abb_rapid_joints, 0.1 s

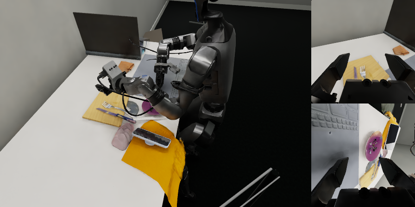R joints -48 -30 38 13 -46 -68 43, 198 19 56, -18 67 -72, -16 71 69, 69. L joints -26 29 23 -25 -19 63 -23, 361 199 165, 91 -28 -31, -28 -96 6, 82. Camera -84 724 670, 28 -66 -69, -92 -39 0
T_ROB_R: MoveAbsJ [-47.6,-30.1,38.5,13.1,-45.7,-68.3,43.1], vmax, fine, tool0;
T_ROB_R: g_MoveTo 68.8;
T_ROB_L: MoveAbsJ [-25.7,29.2,23.4,-25.1,-18.9,62.7,-23.3], vmax, fine, tool0;
T_ROB_L: g_MoveTo 81.8;

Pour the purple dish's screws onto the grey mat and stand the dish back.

T_ROB_R: MoveAbsJ [-48.3,-25.8,38.7,15.1,-49.7,-67.3,41.5], vmax, fine, tool0;
T_ROB_R: g_MoveTo 28.2;
